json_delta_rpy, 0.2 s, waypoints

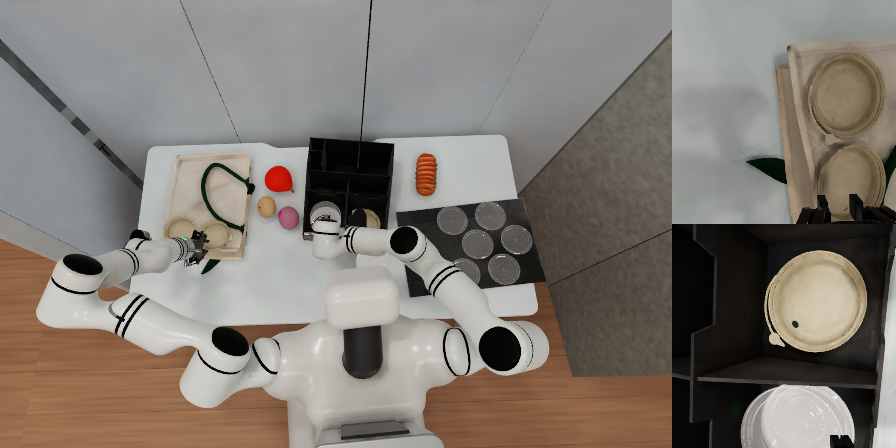R 389 67 44, 36 5 -93, -93 6 -36, 3. L 332 404 120, 34 -7 -94, 92 -19 34, 23. Camera -40 37 1278, 34 0 -94, -4 -100 -1

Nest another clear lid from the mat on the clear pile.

{"right": {"position": {"x": -3.8, "y": -0.9, "z": -12.1}, "rotation": {"roll": 0.0, "pitch": 0.4, "yaw": 0.0}, "grip": 0.00}, "left": {"position": {"x": 0.0, "y": 0.0, "z": -0.1}, "rotation": {"roll": 0.0, "pitch": 0.0, "yaw": 0.1}}}
